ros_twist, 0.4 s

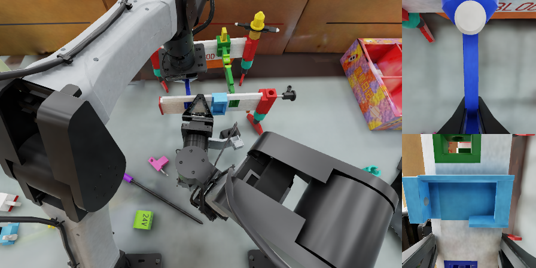R 353 0 139, 99 -13 3, 3 1 -100, 62. L 439 34 148, 27 -5 -96, 8 -99 7, 10. Camera 80 6 553, 43 -1 -90, -3 -100 0

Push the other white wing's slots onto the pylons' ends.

right_twist: {linear: {x: 0.007, y: 0.003, z: 0.000}, angular: {x: 0.00, y: 0.00, z: 0.02}}
right_gripper: {position: 0.021}
left_twist: {linear: {x: 0.000, y: 0.000, z: 0.000}, angular: {x: 0.00, y: 0.00, z: 0.00}}
left_gripper: {position: 0.000}
